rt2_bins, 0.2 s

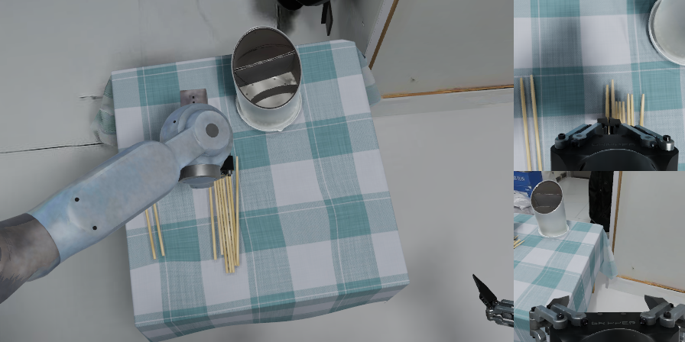R 299 -346 156, 79 18 -59, 24 -97 3, 103. L 547 75 13, 13 -1 -99, -7 -100 0, 3. Camera 178 47 1129, 31 -5 -95, -16 -99 0

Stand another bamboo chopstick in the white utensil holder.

0 128 128 128 128 128 128 0 128 128 140 129 127 128 255
